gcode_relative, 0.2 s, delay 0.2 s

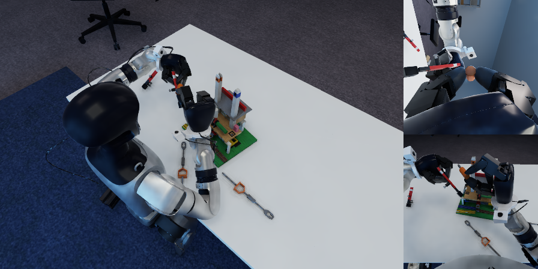R 238 34 286, 28 96 8, -9 -5 99, 12, tips -12 75 127, -12 95 124, -49 43 59. L 288 107 235, -70 -69 -20, 63 -72 29, 5, tips 4 76 123, 6 88 129, 46 40 57. Camera -106 -358 794, 43 39 -81, 67 -74 0

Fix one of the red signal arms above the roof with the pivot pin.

T1 G91 G1 X0.0 Y0.0 Z0.0 A0.0 B0.0 C0.0 S0.0
T2 G91 G1 X16.1 Y-5.6 Z15.6 A-4.2 B5.5 C4.3 S0.0
